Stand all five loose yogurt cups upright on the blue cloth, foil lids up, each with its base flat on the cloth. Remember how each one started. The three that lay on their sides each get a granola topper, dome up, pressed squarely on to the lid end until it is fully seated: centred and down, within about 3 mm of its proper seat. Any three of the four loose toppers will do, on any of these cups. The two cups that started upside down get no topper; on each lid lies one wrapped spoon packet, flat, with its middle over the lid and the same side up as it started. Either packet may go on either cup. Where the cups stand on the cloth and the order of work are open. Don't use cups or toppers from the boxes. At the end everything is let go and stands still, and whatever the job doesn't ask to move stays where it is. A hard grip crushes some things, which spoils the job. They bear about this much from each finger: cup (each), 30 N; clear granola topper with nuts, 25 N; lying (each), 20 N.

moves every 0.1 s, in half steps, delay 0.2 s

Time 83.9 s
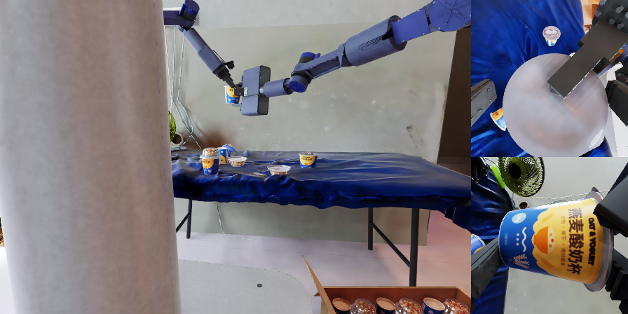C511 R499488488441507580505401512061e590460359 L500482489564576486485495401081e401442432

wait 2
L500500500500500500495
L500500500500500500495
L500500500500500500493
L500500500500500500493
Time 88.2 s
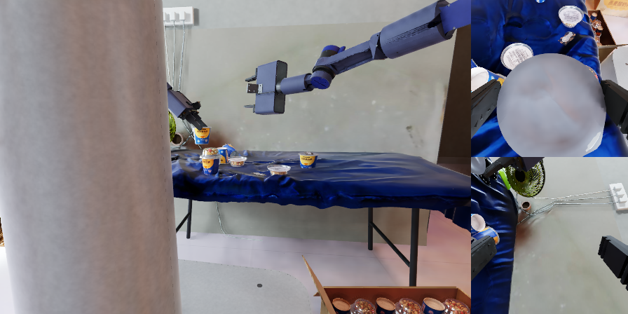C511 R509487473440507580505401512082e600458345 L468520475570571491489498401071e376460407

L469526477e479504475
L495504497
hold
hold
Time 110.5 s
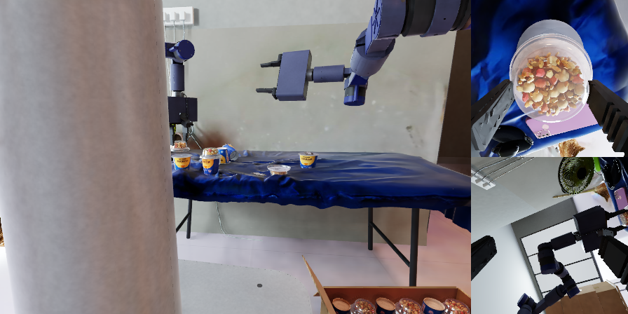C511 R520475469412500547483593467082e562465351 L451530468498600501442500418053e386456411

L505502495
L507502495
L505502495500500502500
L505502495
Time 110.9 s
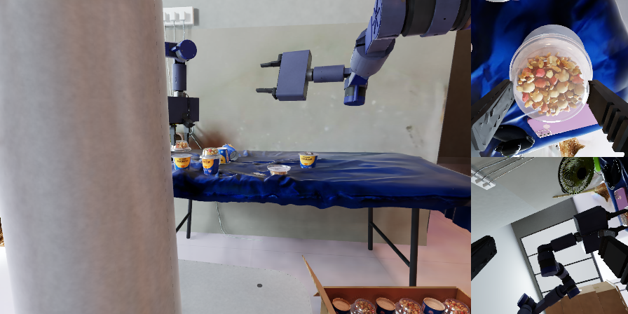C511 R520475469412500547483593467082e562465351 L452530468497600503442500418053e387456411

L504500497
L502504500
L502506500
L500508500
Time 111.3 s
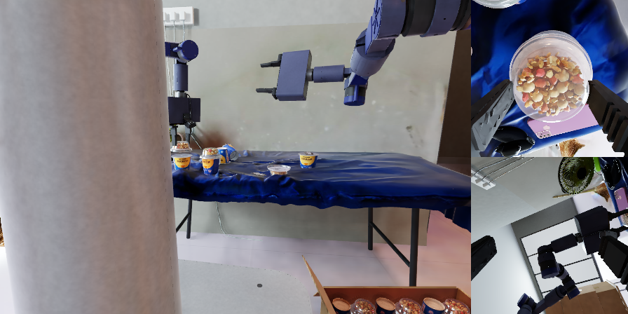C511 R520475469412500547483593467082e562465351 L453530468496600503442500418053e388456411

L500508500
L500508498
L502506500
L500506500
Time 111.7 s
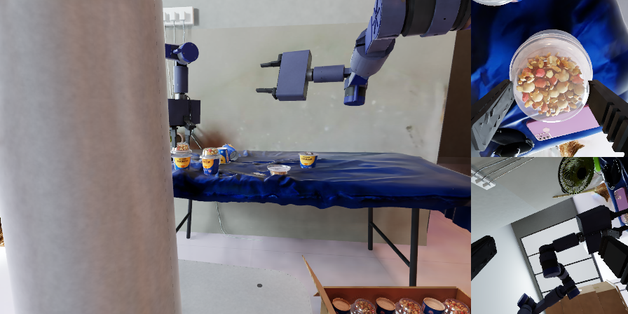C511 R520475469412500547483593467082e562465351 L453532468496600503442500418053e388456411

L500508500
L502508500
L502506498
L500506498
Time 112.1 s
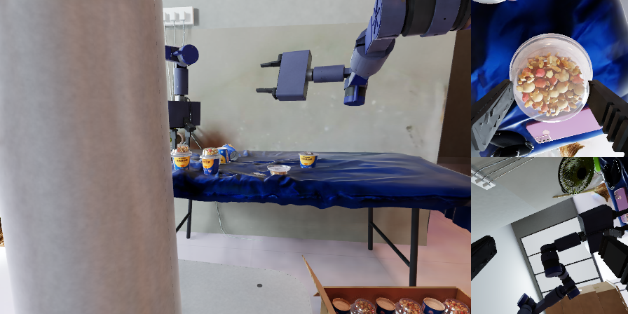C511 R520475469412500547483593467082e562465351 L453533468496600503442500418053e389456411

L500506500
L500504500
L500504500
L500504500
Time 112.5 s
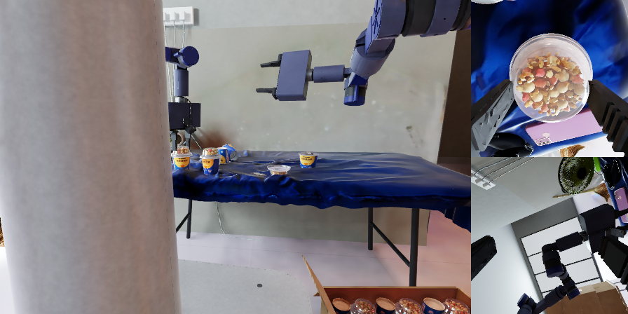C511 R520475469412500547483593467082e562465351 L453534467496600503442500418053e389456411

L500504500
L500504500
L500506500
L502504500
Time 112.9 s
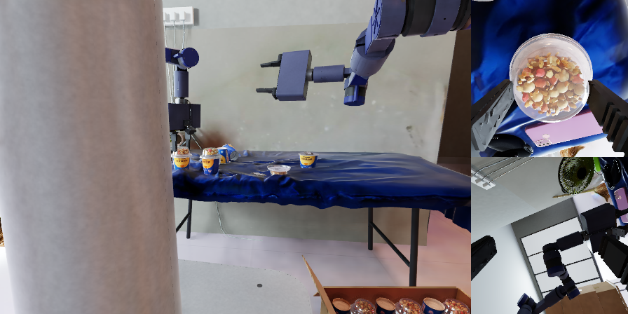C511 R520475469412500547483593467082e562465351 L453535468496600503442500418053e389456411

L500500500
hold
L500500498
hold
L500488500
L500478500
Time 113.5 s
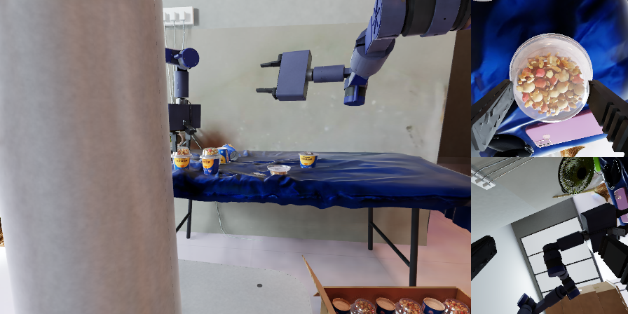C511 R520475469412500547483593467082e562465351 L454535468496600503442500418053e389456411

L500486500
hold
hold
hold
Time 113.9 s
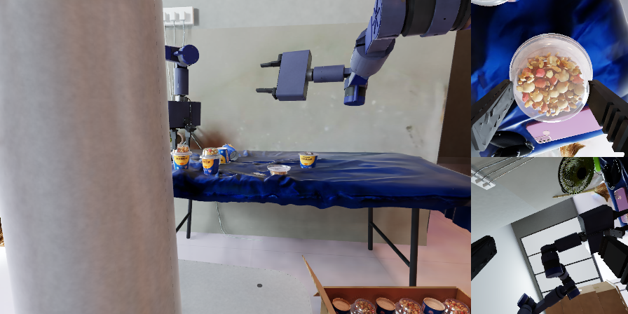C511 R520475469412500547483593467082e562465351 L453533467496600503442500419053e389456411

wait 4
L500502500
L500506500
L500508500
L502508500
L500508500502500502500
L500504500
hold
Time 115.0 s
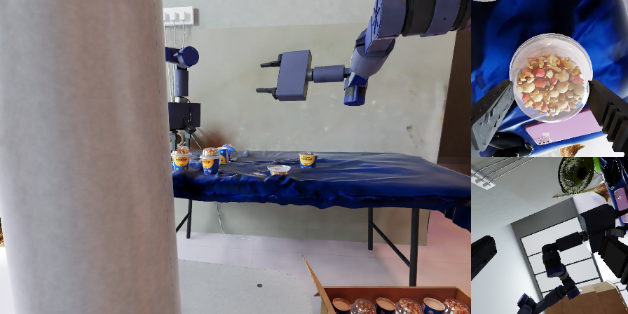C511 R520475469412500547483593467082e562465351 L453535468495600503442500418053e389456411

hold
hold
hold
L500500500500500500519
L500500500500500500519
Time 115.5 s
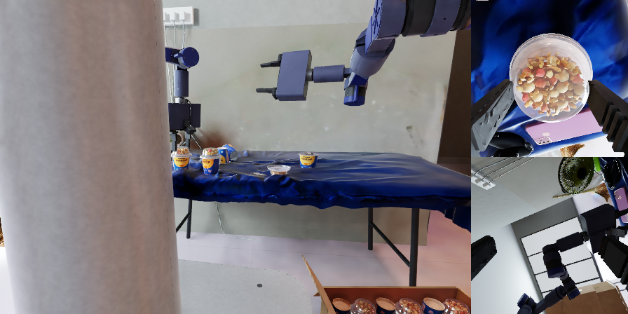C511 R520475469412500547483593467082e562465351 L453535468495600504442500418053e389456411

L500500500500500500510
hold
hold
hold
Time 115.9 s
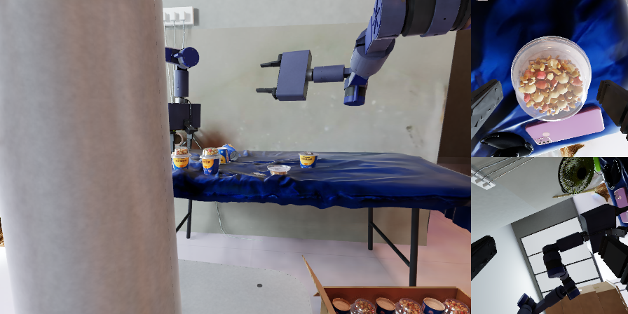C511 R520475469412500547483593467082e562465351 L453535468495600504442500418071e389456411

L500452500
L502402500
L527408534500486490500
L549432566501472482500
L533460547502482487500
L510488512
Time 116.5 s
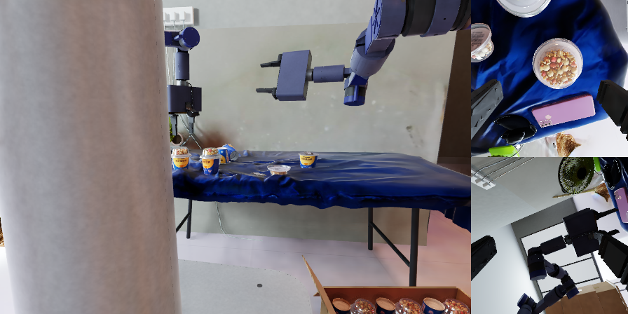C511 R520475469412500547483593467082e562465351 L455521469497600503446501416071e389455413

hold
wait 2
L503504504500498498500e500500500
L512510512501490494500e502500498
L522520522504478487500e501502496
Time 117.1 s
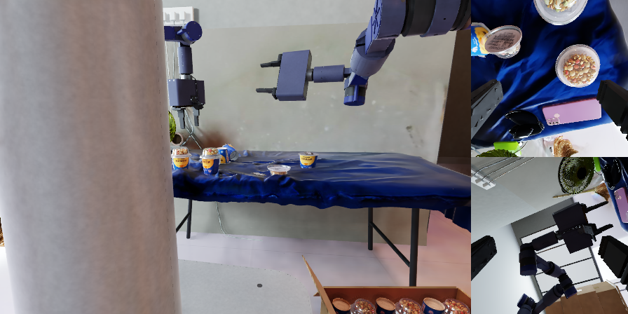C511 R520475469412500547483593467082e562465351 L460516476503600504453505412071e392453416

L533530533507466480500e500504490
L540536541505458475500e502506487
L543540547505454471500e504506487
L544540549506450468500e503506485
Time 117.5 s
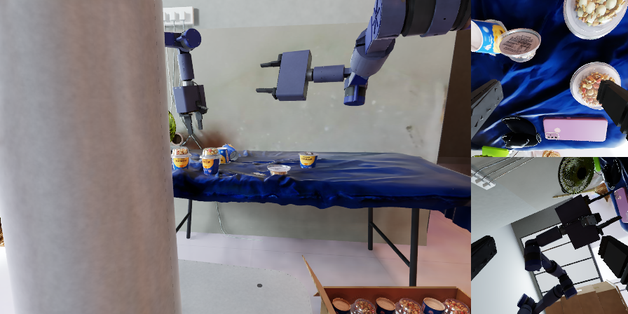C511 R520475469412500547483593467082e562465351 L466521481514599509473512405071e393454415

L542538551504446465500e505506481
L536538550501448463500e505506483
L531534547501448463500e505506483
L526528542500452465500e505506483
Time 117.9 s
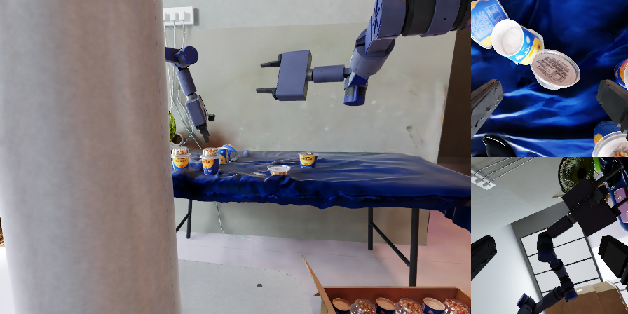C511 R520475469412500547483593467082e562465351 L475529493533592521515517403071e394455412

L521524537500458467500e505504485
L514520532498462470500e504504487
L508516523497470474500e504504489
L507508517498478480500e502502491
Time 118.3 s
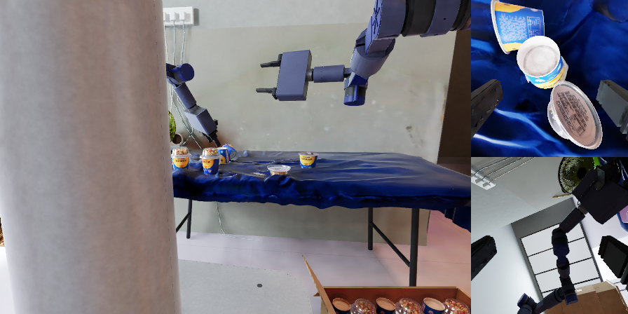C511 R520475469412500547483593467082e562465351 L480535502546582535551508415071e395456409

L504506509500488488500e501502496
L500504502e502500498
L500500500
hold
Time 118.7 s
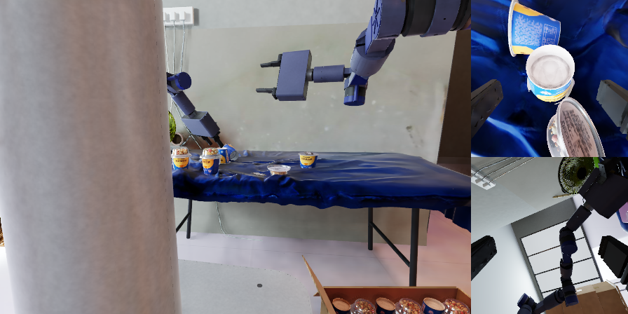C511 R520475469412500547483593467082e562465351 L481536505550576541563500422071e395456407

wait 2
L505508503
L510514508500498502500
L509514506
L510508508
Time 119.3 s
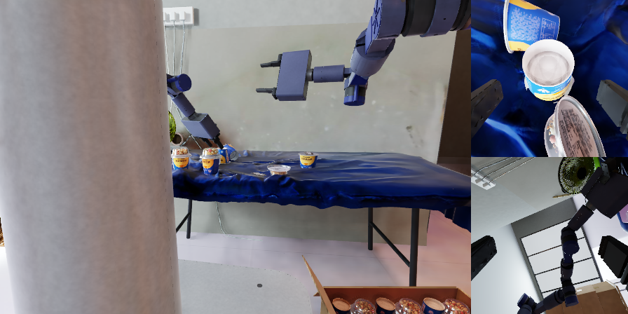C511 R520475469412500547483593467082e562465351 L481538504550577540563500423071e396456407

L507512507
L507510507
L507508507
L507508507
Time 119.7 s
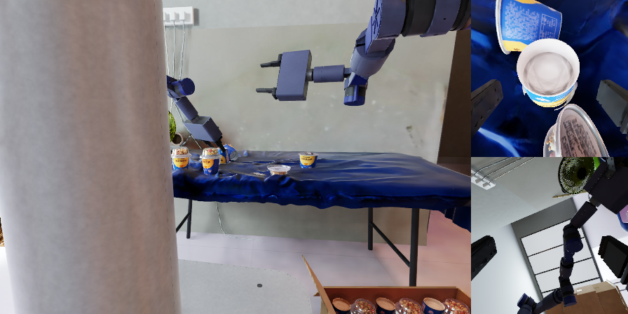C511 R520475469412500547483593467082e562465351 L483541506549577541564500423071e399454410

L507508505
L507506505
L505504505
L505504505
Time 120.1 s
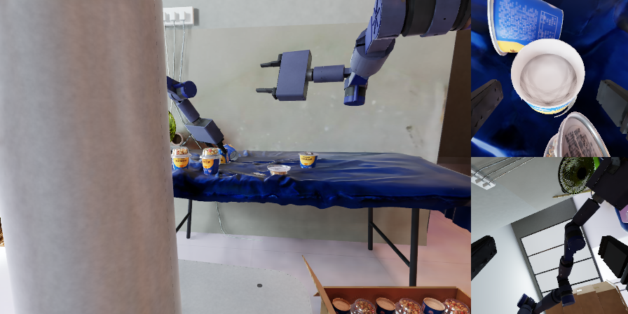C511 R520475469412500547483593467082e562465351 L485543507549577541564500423071e401453412

L505504503
L505504503
L505506503
L503504504
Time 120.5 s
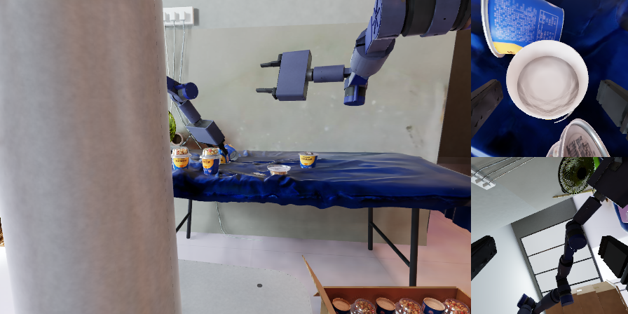C511 R520475469412500547483593467082e562465351 L485544508549577541564500423071e402451413

L503504504
L505504505
L505504505
L505504503
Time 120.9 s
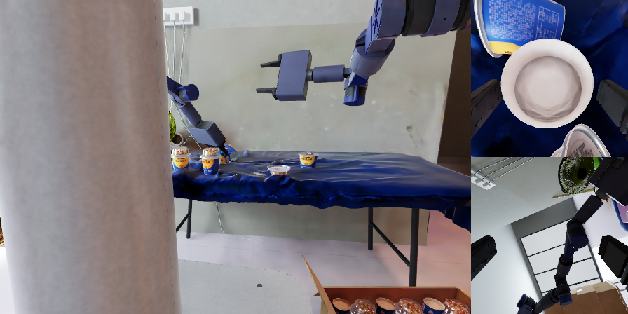C511 R520475469412500547483593467082e562465351 L486546508549577541564500423071e404450415

L505506503
L503504504
hold
hold
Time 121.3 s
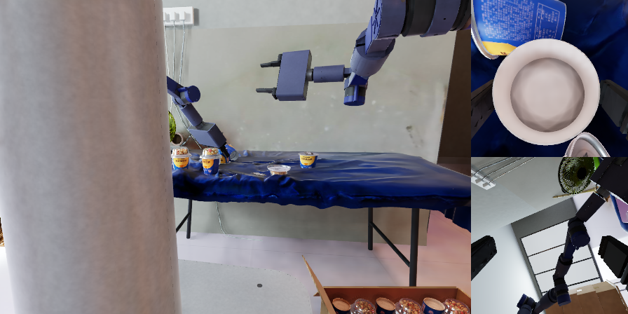C511 R520475469412500547483593467082e562465351 L487547509549577541564500423071e406449417

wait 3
L502500500500500500495
L502500500500500500495
L500500500498500500493
L500500500500500500493
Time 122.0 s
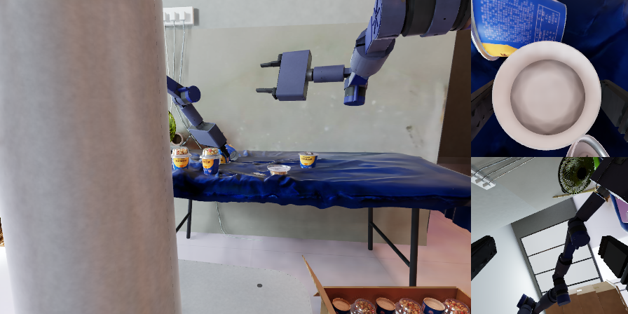C511 R520475469412500547483593467082e562465351 L487547509549577541564500423068e406448417

L500498500500500500493
L500500498500500500493
L500500500500500500493
L500500500500500500493
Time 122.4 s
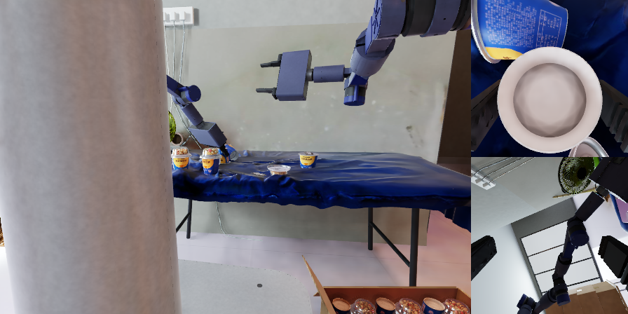C511 R520475469412500547483593467082e562465351 L487546510549577541564500423059e406448417

L500500500500500500493
L500500500500500500495
L500500500500500500495
L487486505500500500506
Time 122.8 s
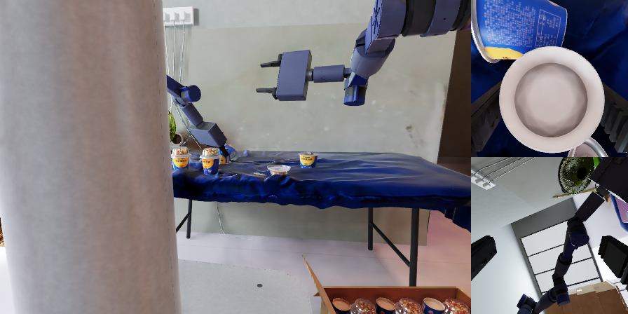C511 R520475469412500547483593467082e562465351 L487546509549577541564500423055e406448417

L474472511
L454448515
L444428515
L470442502484494493500
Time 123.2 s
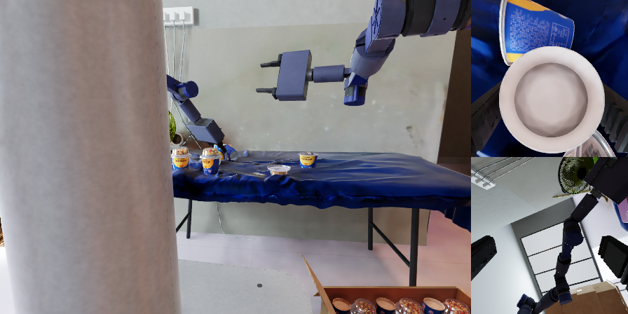C511 R520475469412500547483593467082e562465351 L484541511550577541564500423055e402451416

L500460488471488487500
L512464486468486483500
L514460487468486483500
L512460488466486484500
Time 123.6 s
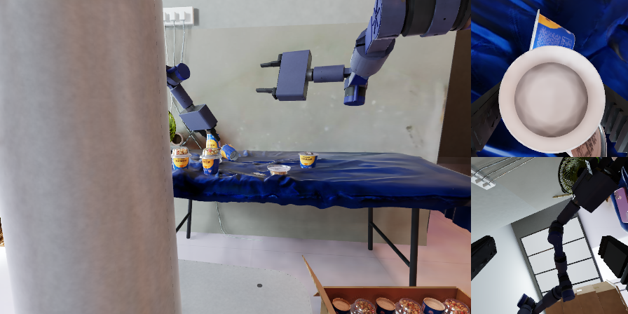C511 R520475469412500547483593467082e562465351 L478532510551579534567489426055e395454414

L514458489468488483500
L514460487469488485500
L514460487468486483500
L514458489468486483500
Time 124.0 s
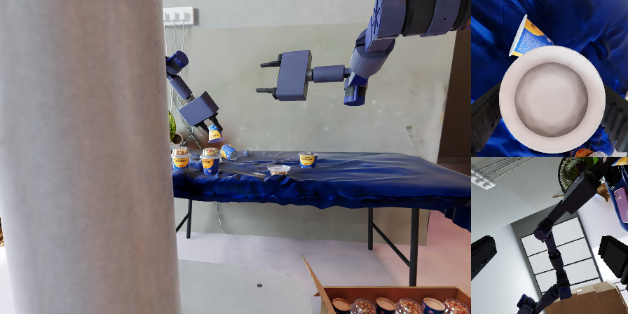C511 R520475469412500547483593467082e562465351 L481523507559579519571461442055e396452418

L512460488466486484500
L514460485469488485500
L514460487468486483500
L514460487468486483500
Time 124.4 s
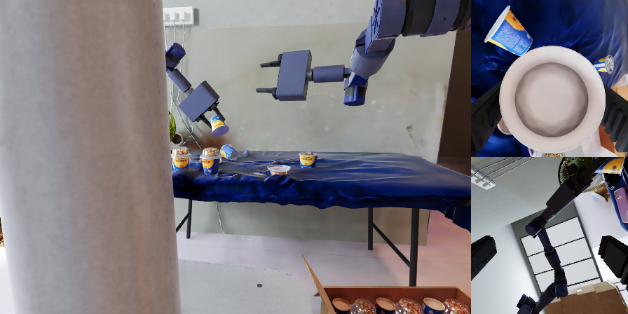C511 R520475469412500547483593467082e562465351 L484514504566574507571440462055e397450421

L512460488468488483500
L512462488469488485500
L514460487469486485500
L514460485468486483500
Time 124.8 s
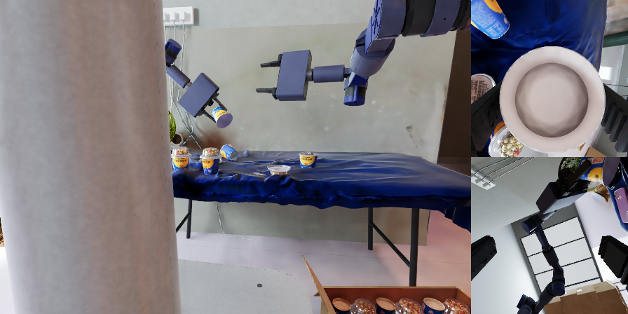C511 R520475469412500547483593467082e562465351 L487506501575566497565426485055e398449423

L512462486468486483500
L512462488469488485500
L514460487466488484500
L514460487468486483500
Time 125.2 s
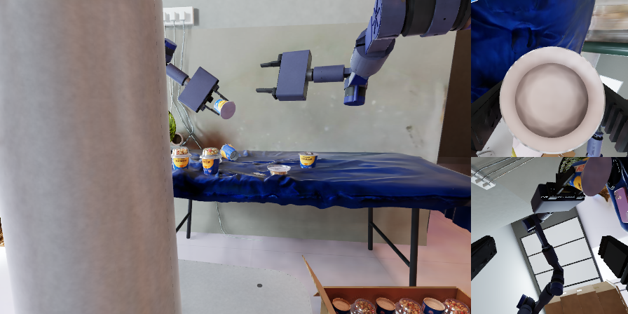C511 R520475469412500547483593467082e562465351 L489498498583555490556418512055e399449423

L514460485468486483500
L514460485468488483500
L512460488468488483500
L512460488468486483500
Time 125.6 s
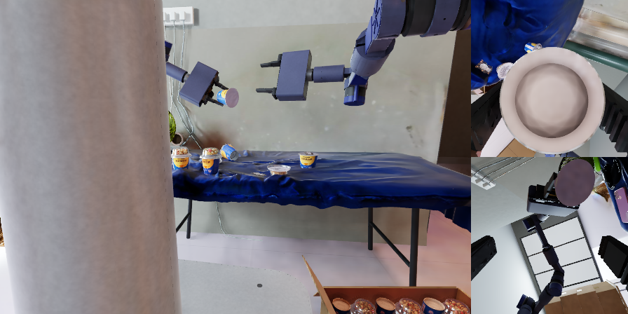C511 R520475469412500547483593467082e562465351 L492489495590542487544418537055e400449422

L514462485466486484500
L508480490482492491500
L502496498
hold
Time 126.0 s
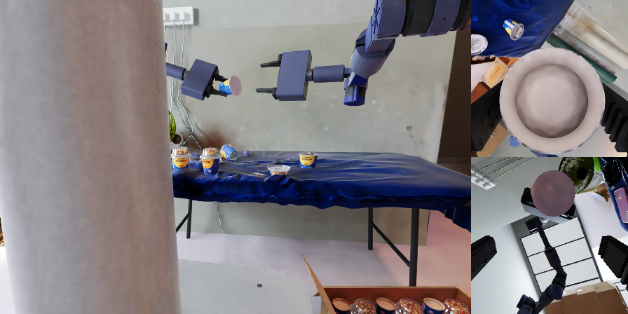C511 R520475469412500547483593467082e562465351 L495481493595529488530425559055e402451418

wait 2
R488506510499502496500e494500501
R460514534501508486500e483498505
R432518559505516475500e469496508
R422514571511520470500e461494511
